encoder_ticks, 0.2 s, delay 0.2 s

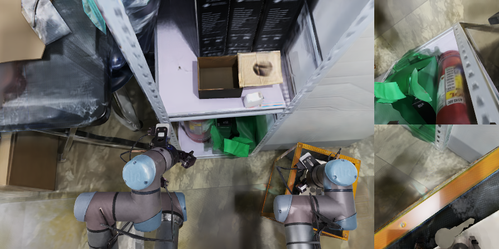R joints -60 -81 -112 -76 90 -216, 429 -216 425, 2 0 -100, 92 -40 2, 48. L joints -59 -36 -114 -95 75 29, 271 239 610, 48 -1 -88, 0 100 -1, 87. Camera 138 59 1555, 22 20 -96, 52 -85 -6
1370,1128,768,1189,3068,-406,48,1379,1640,747,966,2907,2373,87

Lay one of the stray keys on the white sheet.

1364,1125,778,1174,3073,-412,35,1379,1640,747,966,2907,2373,87
